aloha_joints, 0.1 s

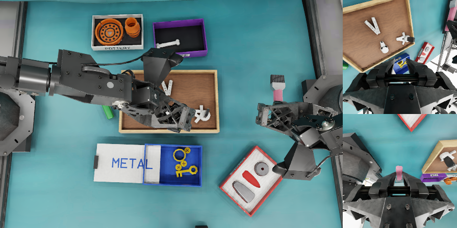R joints 23 -14 51 -23 68 -49, -4 -268 100, 42 -4 -91, 9 100 0, 18. L joints -2 13 15 -7 37 -68, -31 -10 108, -9 -43 -90, -30 -85 43, 36. Camera -128 -3 673, 20 0 -98, -2 -100 0
[-0.036, 0.225, 0.269, -0.127, 0.639, -1.189, 0.57, 0.406, -0.247, 0.884, -0.409, 1.183, -0.859, 0.29]

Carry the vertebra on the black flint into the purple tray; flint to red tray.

[-0.019, 0.264, 0.225, -0.144, 0.668, -1.357, 0.56, 0.406, -0.247, 0.884, -0.409, 1.183, -0.859, 0.00]
